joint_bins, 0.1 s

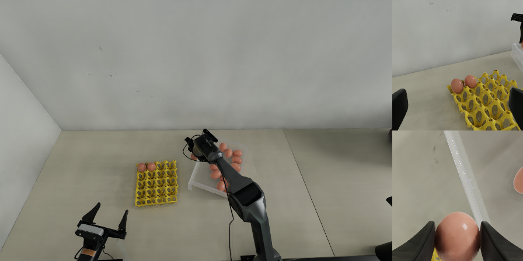R joints 29 124 -111 -7 61 75, 467 -71 145, 35 7 -93, -64 -71 -29, 41. L joints -9 1 0 -21 10 28, 182 254 215, 97 -21 -12, -22 -97 -13, 99. Camera -49 -26 968, 63 -4 -78, -3 -100 3

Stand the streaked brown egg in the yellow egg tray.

137 130 126 116 128 135 95 128 128 128 128 128 128 255
